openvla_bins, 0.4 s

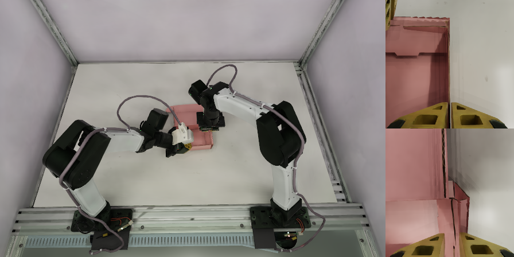R 66 3 912, 0 43 90, 100 -5 2, 9. L -15 71 890, 80 24 55, 8 86 -50, 1. Camera 852, 0 -49 -87

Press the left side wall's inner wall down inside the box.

128 128 129 129 128 126 60 128 128 128 128 128 128 0
